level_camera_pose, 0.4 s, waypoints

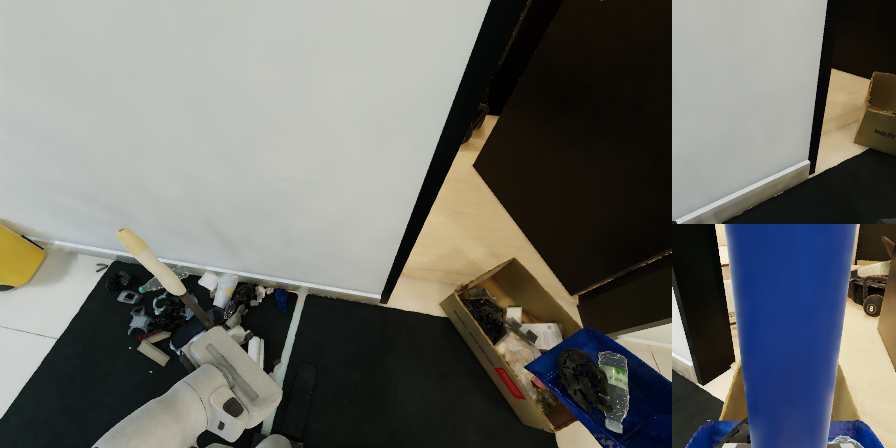R 789 677 -68, -38 47 80, 91 1 42, 20. L -171 624 91, 50 61 62, 78 0 -63, 78. Camera 1186, -1 83 55, 100 2 0
R697669233462547580591501542020 L457656273550561562578500437078

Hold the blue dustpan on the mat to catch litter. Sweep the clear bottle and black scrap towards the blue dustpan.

R698668236464549580591500541000 L458654272552562558575500433078
